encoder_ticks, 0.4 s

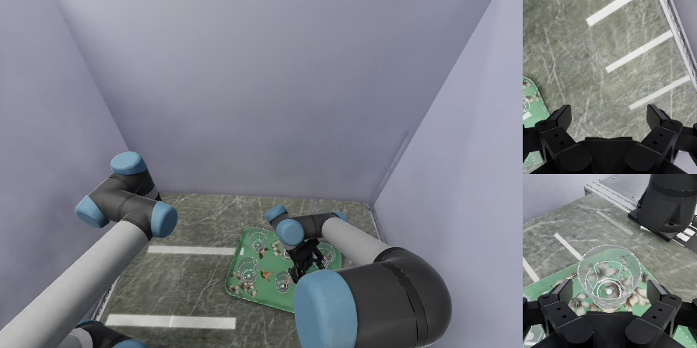R joints -169 -79 120 -88 -115 155, 286 -218 105, -52 -54 -66, -73 69 1, 85. L joints -196 -108 116 -98 -90 -168, 379 335 276, 0 0 -100, 48 88 0, 85. Camera -56 -27 980, 71 2 -71, 5 -100 1
129,1150,3411,1050,738,3810,85,-183,818,3368,935,1022,141,85

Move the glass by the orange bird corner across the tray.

134,1143,3393,1073,742,3814,85,-183,818,3368,935,1022,141,85
